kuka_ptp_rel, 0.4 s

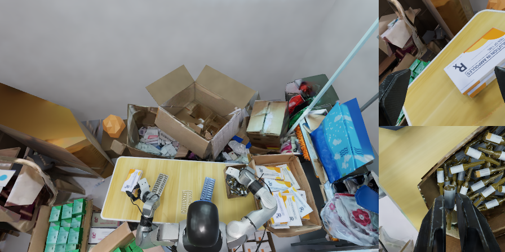R joints -81 -70 72 -2 39 66 63, 274 -200 154, -5 16 -99, 84 -53 -13, 9. L joints 2 42 15 -31 -56 59 72, 235 382 144, 46 81 -36, 66 -58 -48, 81. Camera -87 45 1249, 57 3 -82, 5 -100 0

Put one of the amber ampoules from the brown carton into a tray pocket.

R: PTP_REL {A1 -4.56, A2 0.67, A3 1.82, A4 1.52, A5 -1.80, A6 0.85, A7 5.04}
R: GRIP(1.8)
L: GRIP(82.1)
